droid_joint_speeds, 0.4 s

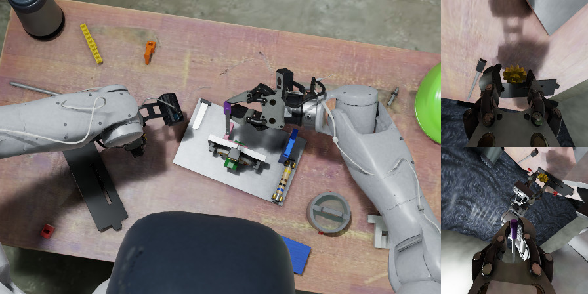R joints -41 -59 33 -68 71 40 49, 435 1 221, -1 97 -23, -81 -14 -57, 14. L joints 1 -54 34 -91 11 -1 -49, 360 206 66, 0 0 -100, -87 -49 1, 47. Camera 181 -15 1303, 15 2 -99, 15 -99 0

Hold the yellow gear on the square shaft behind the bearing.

[0.01, 0.05, -0.03, -0.28, -0.02, -0.06, -0.40, 1.00, -0.16, 0.24, -0.18, -0.32, -0.01, 0.00, -0.26, 0.98]
